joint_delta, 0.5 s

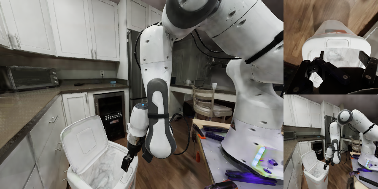R joints 18 49 -4 -137 4 198 17, 465 89 -251, 20 -2 -98, 7 100 0, 88. Camera 272 429 213, 36 -91 -22, -93 -37 1

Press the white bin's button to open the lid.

R499504500504500500499500
